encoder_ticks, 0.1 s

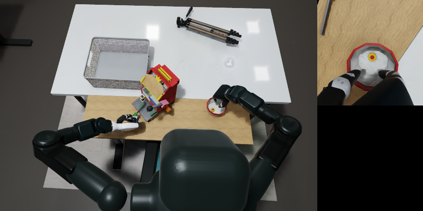R joints -74 -54 79 8 -20 -7 45, 483 -248 95, -12 7 -99, 88 47 -8, 30, tips -29 56 215, -22 102 208, -28 67 143, -46 80 131, -69 90 130. L joints -58 68 -90 -14 135 -4 26, 399 218 67, 70 -24 -68, -55 -78 -29, 17, tips 8 74 218, 2 113 213, 16 73 152, 34 84 140, 58 94 142. Camera 22 49 1137, 39 3 -92, 3 -100 -1
1210,1434,2942,2142,1819,1966,2561,30,-29,56,215,-22,102,208,-28,67,143,-46,80,131,-69,90,130,1387,2821,1023,1887,3588,2001,2346,17,8,74,218,2,113,213,16,73,152,34,84,140,58,94,142

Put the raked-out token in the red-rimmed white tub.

1203,1428,2939,2137,1825,1963,2568,36,-29,56,214,-22,101,208,-28,67,143,-46,80,131,-69,90,130,1387,2821,1023,1887,3588,2001,2346,0,8,74,218,2,113,213,16,73,152,34,84,140,58,94,142
